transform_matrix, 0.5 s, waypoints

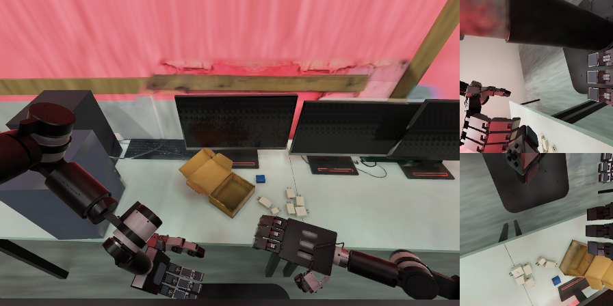R 253 -169 188, 11 -22 -97, -88 -47 0, 114, tips -112 -40 144, -162 -174 130, -136 -196 131, -110 -215 122. L 247 99 156, -12 -99 1, -54 6 -84, 114, tips -111 42 144, -161 175 129, -136 197 129, -109 215 122. Base. Camera 43 -1 883, 69 1 -73, 0 -100 0
right matrix: 0.459 -0.881 0.113 0.253 -0.855 -0.472 -0.215 -0.169 0.243 0.002 -0.970 0.188; gripper: 0.114; thumb: -0.112 -0.040 0.144; index: -0.162 -0.174 0.130; middle: -0.136 -0.196 0.131; ring: -0.110 -0.215 0.122
left matrix: -0.836 -0.536 -0.117 0.247 0.103 0.057 -0.993 0.099 0.539 -0.842 0.008 0.156; gripper: 0.114; thumb: -0.111 0.042 0.144; index: -0.161 0.175 0.129; middle: -0.136 0.197 0.129; ring: -0.109 0.215 0.122
base: 0.000 0.000 0.000

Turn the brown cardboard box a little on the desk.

right matrix: 0.458 -0.882 0.114 0.253 -0.855 -0.472 -0.214 -0.169 0.242 0.001 -0.970 0.189; index: -0.161 -0.173 0.131; middle: -0.136 -0.195 0.131
left matrix: -0.836 -0.537 -0.118 0.247 0.103 0.058 -0.993 0.099 0.540 -0.842 0.007 0.155; thumb: -0.112 0.041 0.144
base: 0.022 0.013 0.002
